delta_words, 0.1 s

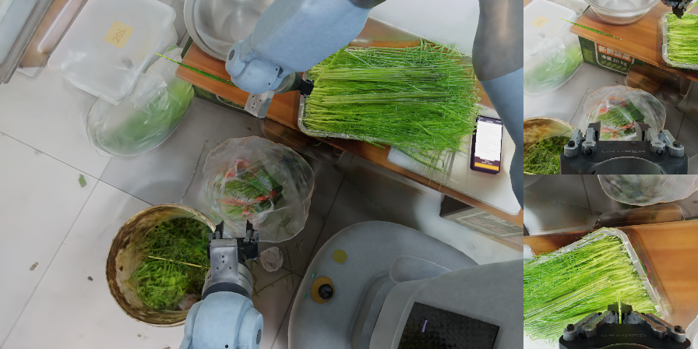R 118 848 432, 44 85 30, -79 21 57, 4. L -55 778 89, -2 82 57, 100 0 4, 49. Camera 1010, 0 97 24, 100 0 0

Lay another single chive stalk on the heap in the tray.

R right 19 down 3 away 9 tipaway 1 cw 10 close 3 L right 0 tipaway 0 open 1
